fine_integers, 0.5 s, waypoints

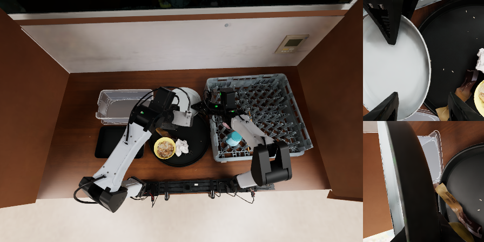R 382 -43 173, 31 86 -41, -16 -37 -91, 17. L 301 42 253, 32 -39 -86, -91 12 -39, 47. Camera 35 25 895, 36 0 -93, -4 -100 -1
38182,-4251,17331,-19614,3701,-2101,1683,30120,4204,25277,-19076,23488,-8160,4686

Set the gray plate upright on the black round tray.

38324,-4246,17579,-19555,3629,-2157,0,30964,2692,21418,-19127,23648,-7791,5091
